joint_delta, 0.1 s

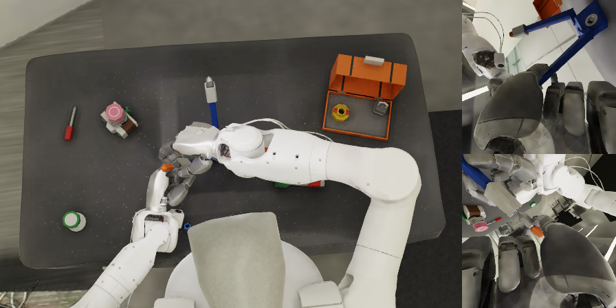R joints 104 -24 -23 99 -57 -5 -5, 382 145 233, -29 54 -79, -85 -52 -4, 14, tips -45 -86 192, -42 -104 191, -23 -77 97, -4 -81 91, 15 -88 82. L joints 3 -42 49 103 -75 -37 12, 417 98 124, 51 -86 -9, 86 51 -2, 15, tips -41 85 194, -40 108 193, -21 75 100, -1 76 94, 18 83 84. Camera 75 26 1538, 24 -2 -97, -10 -100 0

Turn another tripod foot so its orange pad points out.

R495501494491493502510486i500500500 L500500500500500500500485m500500500r500500500
